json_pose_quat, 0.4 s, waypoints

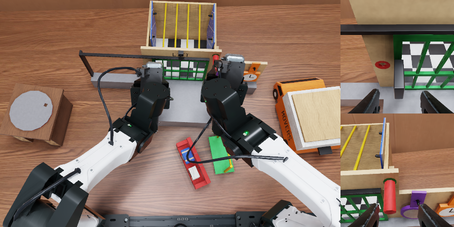R 375 -106 232, 91 -10 -39, -11 -99 -2, 39. L 396 73 147, 88 -7 -47, -8 -100 0, 37. Camera 32 31 893, 33 0 -94, -2 -100 0
{"right": {"position": [0.375, -0.106, 0.232], "rotation": [0.024, 0.833, -0.053, 0.550], "gripper": 0.039}, "left": {"position": [0.396, 0.073, 0.147], "rotation": [0.019, 0.857, -0.035, 0.514], "gripper": 0.037}}

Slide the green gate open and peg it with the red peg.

{"right": {"position": [0.377, -0.096, 0.217], "rotation": [0.017, 0.848, -0.032, 0.528], "gripper": 0.040}, "left": {"position": [0.395, 0.074, 0.146], "rotation": [0.020, 0.856, -0.028, 0.516], "gripper": 0.035}}
